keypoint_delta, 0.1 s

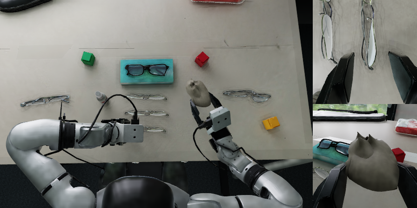R 139 747 155, -42 15 89, 90 1 43, 51. L -80 830 70, 35 92 15, -3 17 -99, 41. Camera 861, 1 98 18, 100 -1 0

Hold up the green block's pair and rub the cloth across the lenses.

R500500500514500507486500494 L501512502499499508499500496
